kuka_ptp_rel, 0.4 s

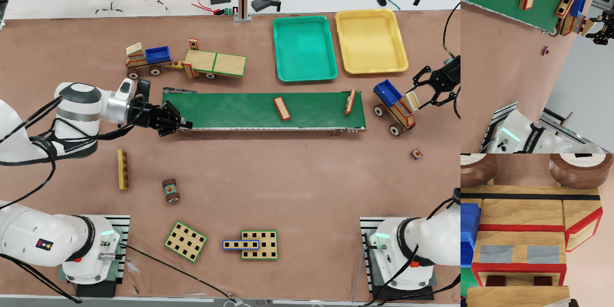R joints 9 30 -37 -108 38 87 16, 458 -599 150, -35 62 -70, -87 -49 1, 63. L joints -17 -11 -4 -155 -91 112 26, 318 164 271, -11 -94 -33, 40 -34 85, 0. Camera -22 4 1024, 31 4 -95, 1 -100 -4

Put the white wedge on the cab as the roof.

R: PTP_REL {A1 -0.05, A2 0.17, A3 0.24, A4 -0.12, A5 0.08, A6 0.45, A7 -0.08}
R: GRIP(22.8)
